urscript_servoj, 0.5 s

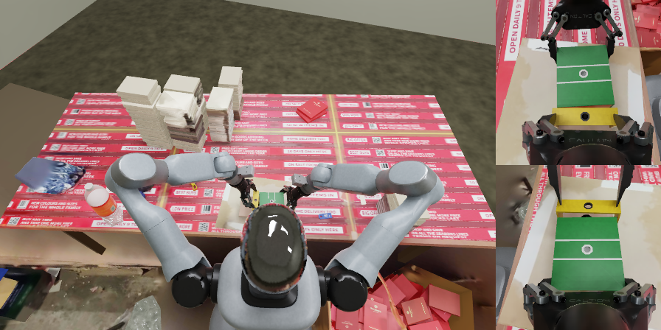R joints -117 -52 60 106 72 -4 -31, 410 -69 38, -1 53 -85, 100 2 0, 92. L joints 112 57 -68 -108 -77 20 32, 411 37 88, -1 -42 -91, -100 5 0, 86. Camera -154 36 1192, 56 3 -83, 3 -100 -2
servoj([-2.0465, -0.9128, 1.0440, 1.8441, 1.2631, -0.0767, -0.5454]) # right
rq_move(22) # right
servoj([1.9510, 0.9988, -1.1871, -1.8791, -1.3432, 0.3464, 0.5654]) # left
rq_move(38) # left

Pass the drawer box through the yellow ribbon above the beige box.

servoj([-2.0522, -0.9226, 1.0580, 1.8498, 1.2845, -0.0895, -0.5204]) # right
rq_move(125) # right
servoj([1.9544, 0.9988, -1.1852, -1.8790, -1.3435, 0.3459, 0.5648]) # left
rq_move(39) # left
